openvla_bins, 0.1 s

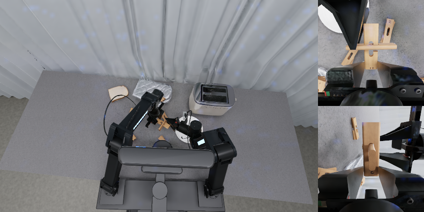R 51 87 951, -82 -39 41, -18 -50 -84, 27. L -5 88 954, 20 51 84, -56 76 -33, 27. Camera 1054, 1 -39 -92

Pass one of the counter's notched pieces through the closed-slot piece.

128 128 128 128 128 128 47 129 129 127 128 128 128 47
